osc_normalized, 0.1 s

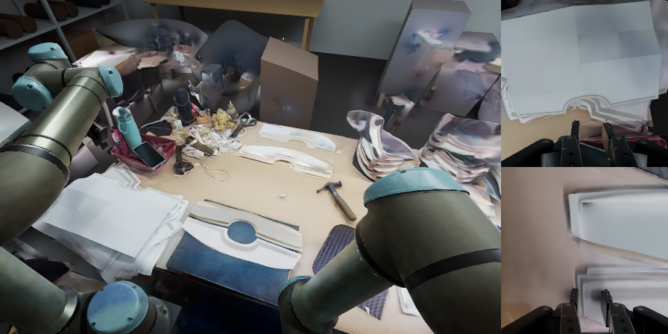R 291 -630 25, 0 0 -100, 100 0 0, 28. L 409 580 304, 2 0 -100, 18 98 0, 28. Camera -68 -112 866, 66 20 -72, 29 -96 0

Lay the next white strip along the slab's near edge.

[-0.005, -0.004, -0.001, 0.000, 0.000, 0.000, 0.36, 0.000, 0.000, 0.000, 0.000, 0.000, 0.000, 0.36]
